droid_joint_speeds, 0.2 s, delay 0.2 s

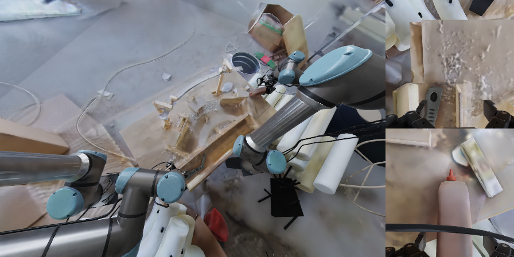R joints 51 -63 102 -129 -90 46, 550 -743 40, 1 0 -100, 99 10 1, 87. L joints -16 -91 124 -124 -88 -42, 22 32 120, 3 -2 -100, 89 45 2, 88. Camera 74 -3 765, 29 -13 -95, -17 -98 9

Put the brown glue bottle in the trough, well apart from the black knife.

[0.00, 0.00, -0.01, 0.02, 0.00, 0.00, 0.46, 0.00, 0.00, 0.00, 0.00, 0.00, 0.00, 0.00]
